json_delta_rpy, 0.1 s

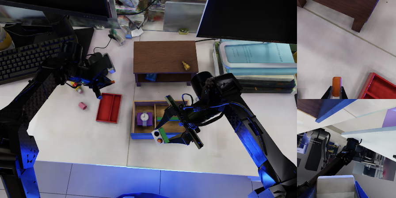R 283 -33 158, -42 74 -52, -75 -61 -27, 43. L 491 173 45, 22 -58 -78, -89 -45 8, 9. Camera 145 -5 769, 37 3 -93, 7 -100 0

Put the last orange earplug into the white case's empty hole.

{"right": {"position": {"x": 1.6, "y": 25.1, "z": -9.9}, "rotation": {"roll": -0.3, "pitch": 0.1, "yaw": 0.6}, "grip": 0.00}, "left": {"position": {"x": -19.9, "y": -4.6, "z": 10.7}, "rotation": {"roll": -0.9, "pitch": 7.9, "yaw": 5.6}, "grip": 0.00}}
